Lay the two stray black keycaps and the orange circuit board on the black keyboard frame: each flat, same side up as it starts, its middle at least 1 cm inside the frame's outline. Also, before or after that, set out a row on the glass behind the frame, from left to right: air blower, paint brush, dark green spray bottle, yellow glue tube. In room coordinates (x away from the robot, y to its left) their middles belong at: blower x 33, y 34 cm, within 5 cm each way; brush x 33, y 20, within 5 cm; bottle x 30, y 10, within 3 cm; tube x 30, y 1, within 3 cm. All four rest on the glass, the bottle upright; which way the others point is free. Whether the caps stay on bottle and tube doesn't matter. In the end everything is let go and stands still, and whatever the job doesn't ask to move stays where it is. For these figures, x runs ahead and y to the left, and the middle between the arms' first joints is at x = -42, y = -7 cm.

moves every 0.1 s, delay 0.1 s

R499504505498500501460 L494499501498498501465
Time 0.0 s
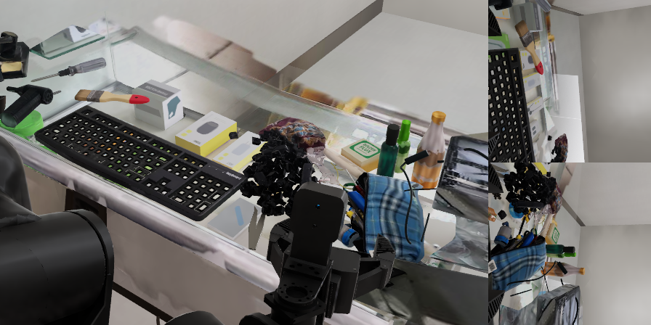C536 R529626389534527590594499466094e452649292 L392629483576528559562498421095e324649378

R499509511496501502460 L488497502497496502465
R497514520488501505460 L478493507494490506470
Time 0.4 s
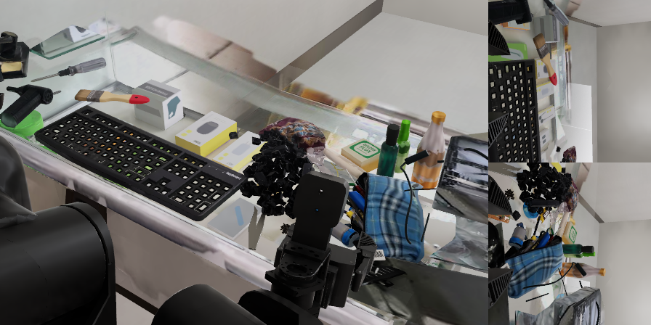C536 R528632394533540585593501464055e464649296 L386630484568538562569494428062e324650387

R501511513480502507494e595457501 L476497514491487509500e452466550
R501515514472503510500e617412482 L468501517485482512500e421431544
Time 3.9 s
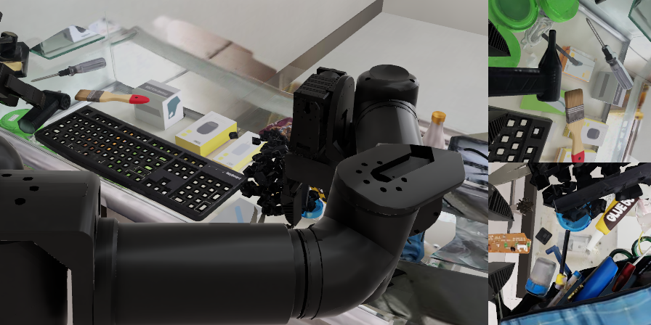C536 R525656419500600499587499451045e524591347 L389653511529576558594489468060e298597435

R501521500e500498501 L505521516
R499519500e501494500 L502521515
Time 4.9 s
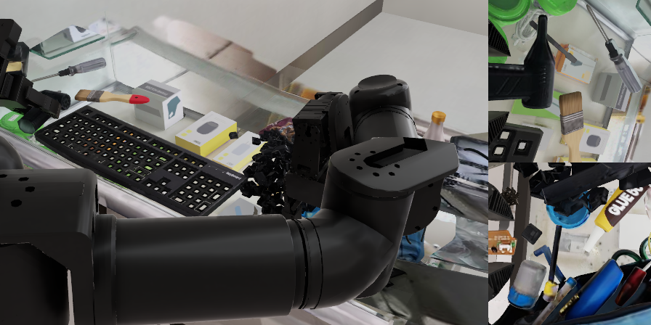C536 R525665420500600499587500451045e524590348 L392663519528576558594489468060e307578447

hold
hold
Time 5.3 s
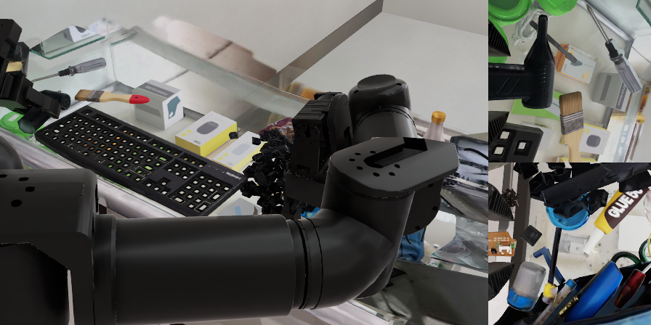C536 R525665420499600500587500452045e524590348 L392663519528576558594489468060e307578447

R500498500500500500460 L500500500500500500460
R499499500500500500464 L500500500500500500460
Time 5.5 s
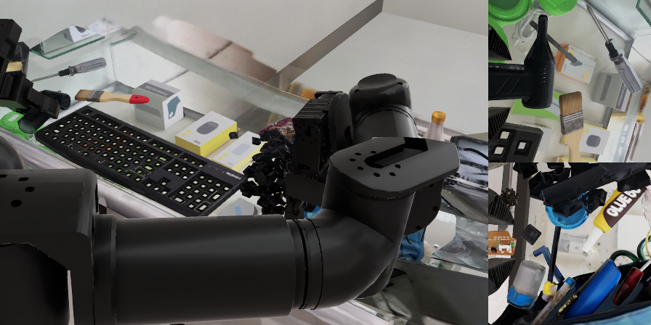C536 R525664420500600500587500451031e524590348 L392663519528576558594489469045e307578447

R499501499500500500475 L500500500500500500462
R499501499500500500475 L500500500500500500462
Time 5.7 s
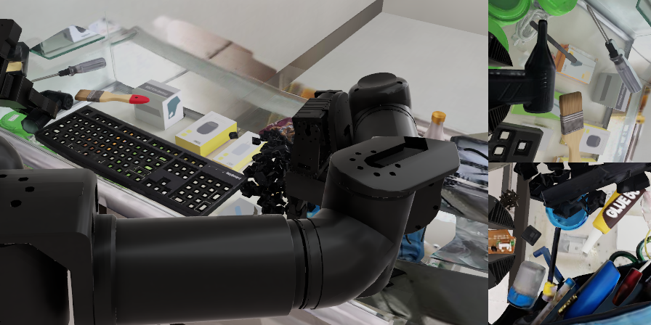C536 R525664420500600500587500451026e524590348 L392663519528576559594489469039e307578447

R500501499500500500475 L500500500500500500462
hold
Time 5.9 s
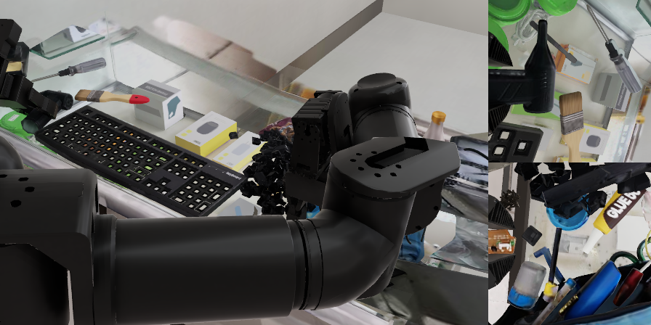C536 R525664420500600501587500451026e524590347 L392663519528576559594489469039e307578447

hold
R500494499 L500493500
R500487499 L500487500
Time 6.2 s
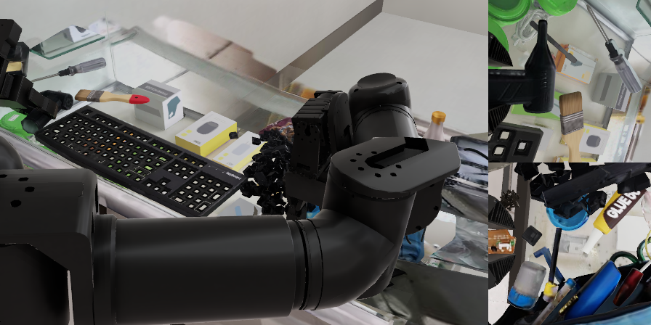C536 R525664420500600500587501451026e524589347 L392663518528576558594490468039e307578447

R493477507 L507480509
R485472514e498476511 L512477517
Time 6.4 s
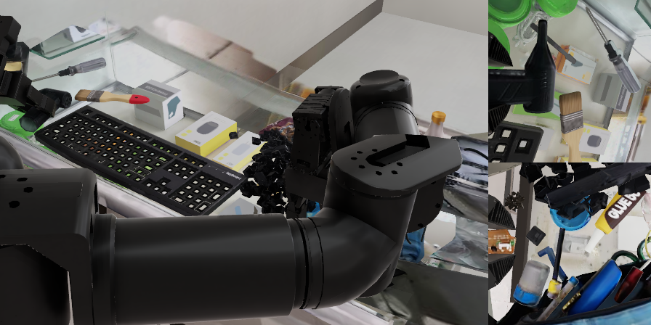C536 R525661420499600500587501451026e524588347 L392661518528577557594490469039e307578446

R469476528e493474522 L522477534502500499490
R460480536 L530483545502500498490
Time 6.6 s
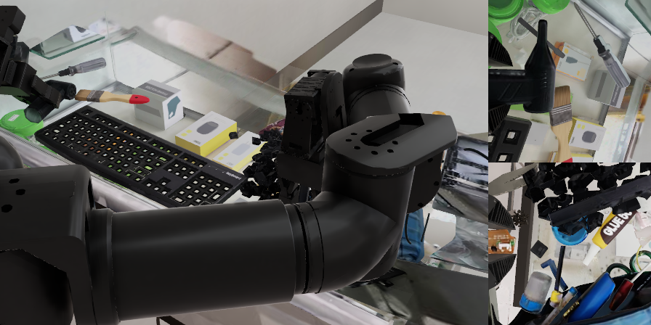C536 R520656424499600500587501451026e524584350 L396656522529577557594488468039e311573449

R452487539 L534489552503500499490
R452491541 L534495553503499499490
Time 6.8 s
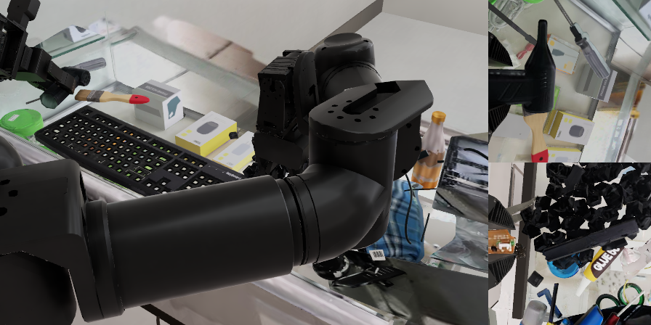C536 R511653432499600500587501451026e521581357 L403653531530576558594487468039e321566455

R451496541 L535498553
R452498541e471494543 L535499553502500498490
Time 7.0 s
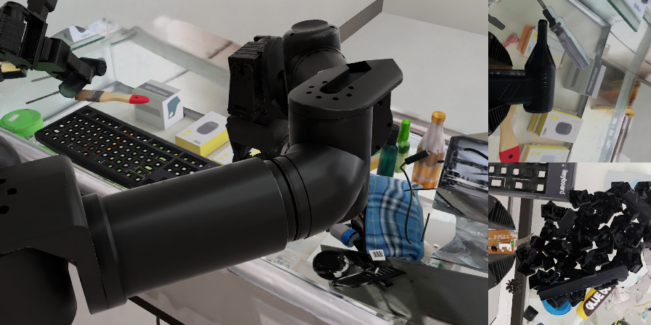C536 R501651441499600500587501451026e517580365 L411653541531575559594487468039e332564460

R452502541e467498543 L535502554503500498490
R453504542 L533506554503499499490
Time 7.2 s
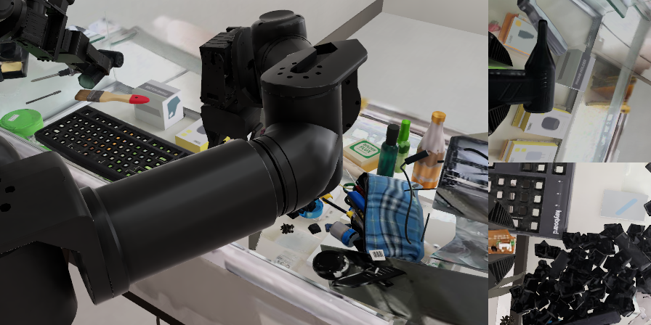C536 R491652449499600500588501452026e511580373 L419653552532574559593485467039e345566463

R457510537 L530511546
R462512533 L524512540
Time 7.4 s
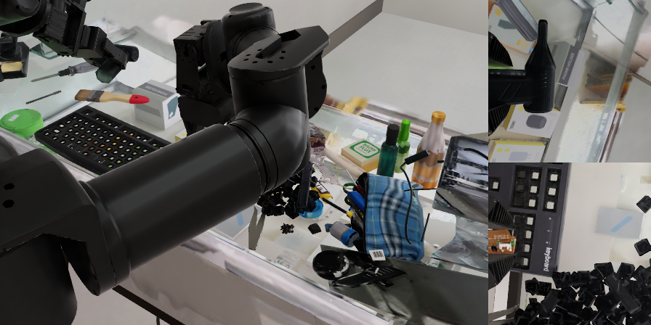C536 R481653458500600500588500452026e503581382 L426655561533573560593485467039e358571466

R477515521 L513515527
R487518511e482520511 L505515516
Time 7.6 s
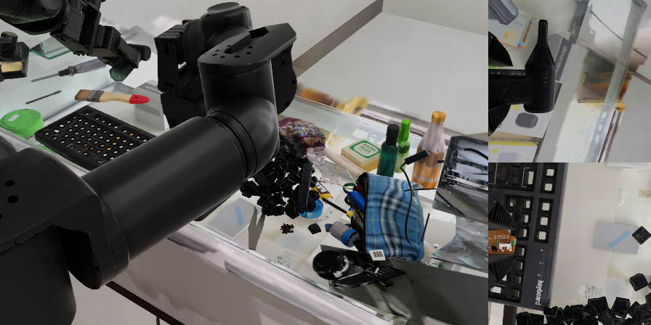C536 R474656464500600500588500452026e496583388 L431658568533573560593485467039e368577466

R497515504e492519504 L499512508
R494510501 L499507504
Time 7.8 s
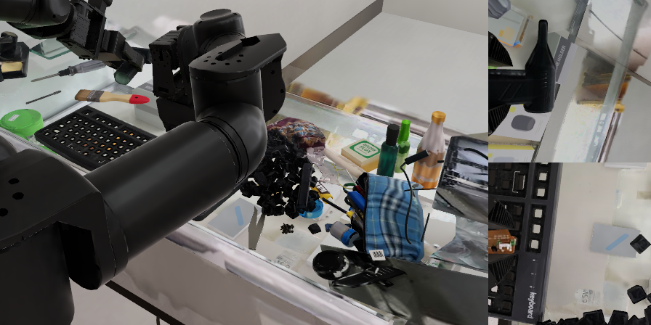C536 R473660465501600500587500451026e493586390 L432662570532573561593486467039e373582465

R499502501 L499501503
L499500502
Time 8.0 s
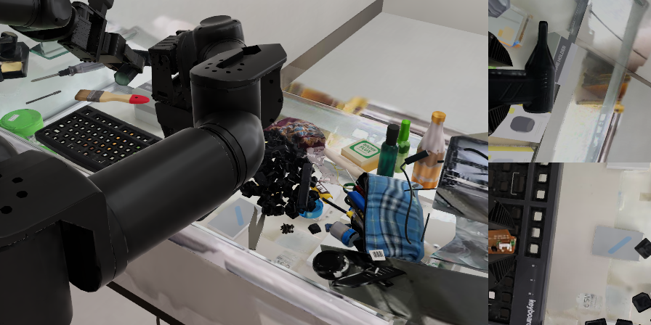C536 R472661465500600500587500451027e493588390 L432663570532572561593486467039e374584465

hold
hold
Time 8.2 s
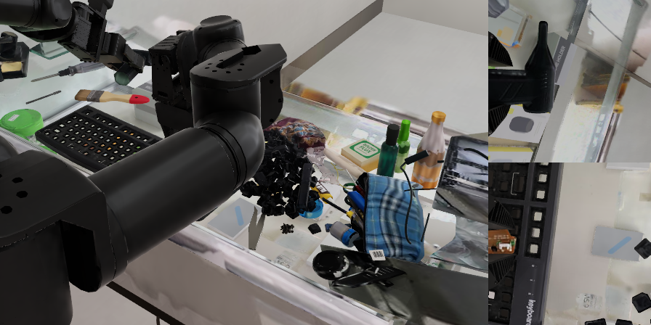C536 R472661466500600500587500451027e493588390 L432663571532572561593486467039e374584465

hold
R500500500500500500514 L499499501500500500517
R500500500500500500512 L499499500500500500517
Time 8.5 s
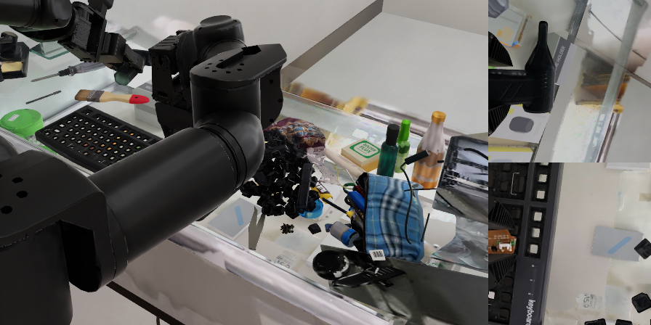C536 R472661466500600501587500451027e493588390 L432663571533572561593485467039e374584465

R500495500499500500509 L498492498500500500515
R500489500 L497485495500500500507
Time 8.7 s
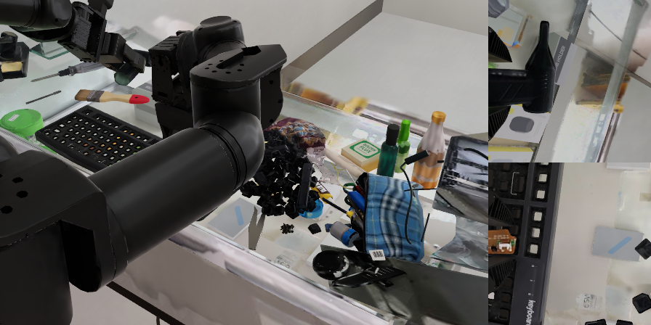C536 R472661465500600500587500451035e493588390 L432663570532572561593485467050e373583465

R507482496501502500500 L495479493501503500500
R514478491502503500500 L495478488501507501500
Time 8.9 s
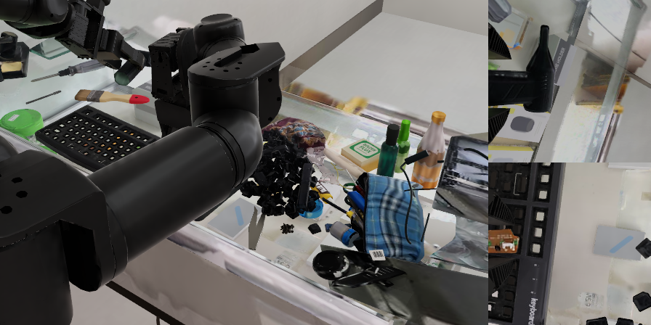C536 R472659465500600499587500451036e493587389 L431659569533572561593486467054e370580466

R528479481503508500500 L491482483502517505500
R535482474504512499500 L489486479502525508500
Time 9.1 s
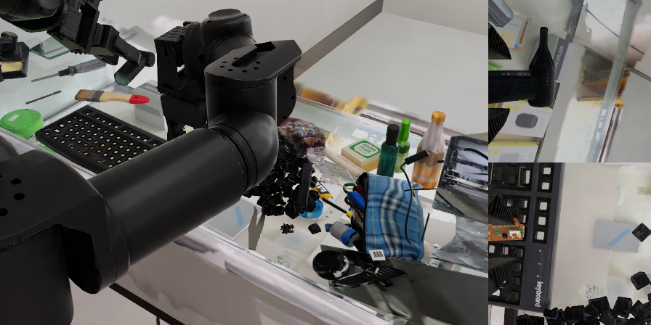C536 R476655462500600501585501448036e499586385 L430655566536572559590488459054e365574466

R542487469505515499500 L486492478502528509500
R540489468506516499500e540502448 L487494479503530509500
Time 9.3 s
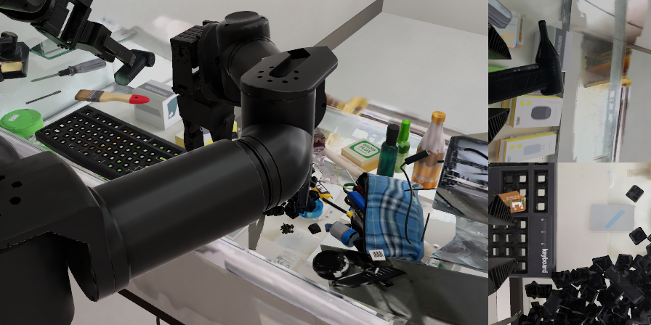C536 R485653456501600504579502439036e509584376 L428653562543574552581494441054e360570466

R542492467507518498500e535504446 L487497479503531510500
R541495466507519499500 L487498480503530510500
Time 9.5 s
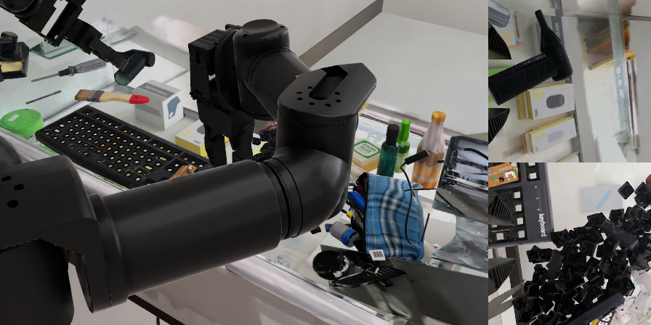C536 R494651450503600508570504429036e517585365 L426653557549576543565500424054e357567465

R540497466506519499500 L488499480503530509500
R541499467506518499500 L488501480503530509500
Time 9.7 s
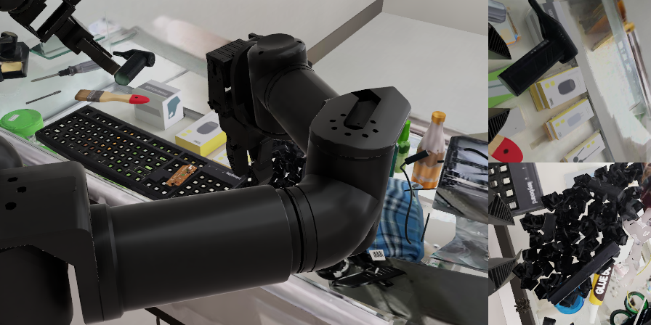C536 R503651443506599512559506420036e522585354 L424652552553579532545506411054e356565465

R539501469505515499500 L488503479503530510500
R538502471504514499500 L489504478503530510500
